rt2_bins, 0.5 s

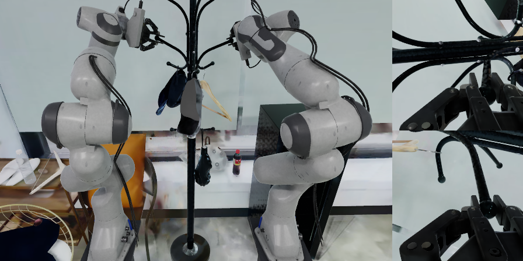R 441 -172 1527, 81 51 -30, 17 30 94, 23. L 420 138 1542, 58 -75 -32, -18 26 -95, 23. Camera -749 -8 1703, 88 0 -47, -1 -100 -1

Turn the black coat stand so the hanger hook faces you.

0 128 128 128 128 128 128 255 128 128 128 128 128 128 255
